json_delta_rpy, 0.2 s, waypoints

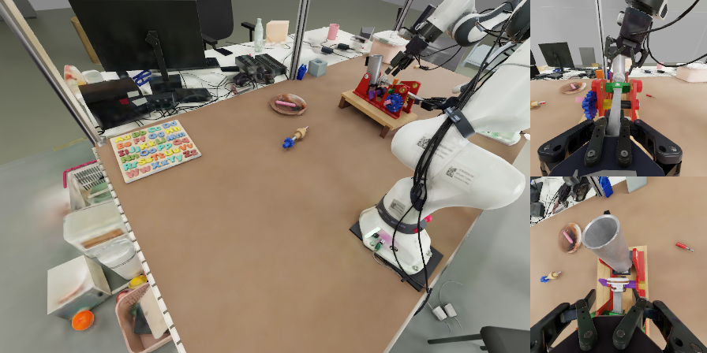R 445 -101 219, 26 28 -93, -7 -95 -30, 75. L 256 -75 175, 94 -11 -32, -11 -99 1, 23. Camera 4 1086 669, 47 -45 -76, -62 -78 7

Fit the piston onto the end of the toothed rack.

{"right": {"position": {"x": 2.5, "y": -18.8, "z": 0.0}, "rotation": {"roll": 11.2, "pitch": 2.0, "yaw": 0.5}, "grip": 0.84}, "left": {"rotation": {"roll": 0.0, "pitch": 0.1, "yaw": 0.0}, "grip": 0.00}}
